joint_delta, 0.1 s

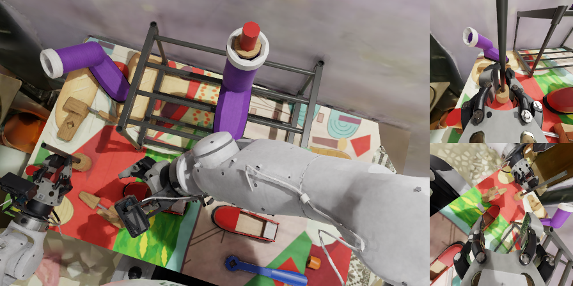R joints -154 97 131 -94 -33 -13 -19, 238 177 210, -33 68 -66, 65 67 37, 82. L joints -55 45 109 -87 46 7 59, 259 387 121, 100 -9 1, -9 -100 1, 10. Camera 221 -5 960, 21 7 -98, 30 -95 0

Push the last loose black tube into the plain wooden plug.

R500500500500500500500499 L489507506514506496503490
